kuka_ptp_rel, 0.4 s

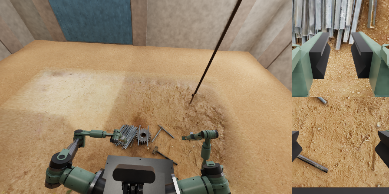R joints 116 -72 -66 -119 27 134 7, 407 -445 297, 28 1 -96, 1 -100 -1, 75. L joints 39 71 -14 -99 -48 81 -70, 406 203 126, 12 -4 -99, -32 -95 0, 24. Camera -87 -33 1422, 67 2 -74, 6 -100 3

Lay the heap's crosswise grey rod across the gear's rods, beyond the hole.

L: PTP_REL {A1 3.77, A2 -3.61, A3 2.56, A4 3.41, A5 1.68, A6 -7.90, A7 7.92}
L: GRIP(25.2)
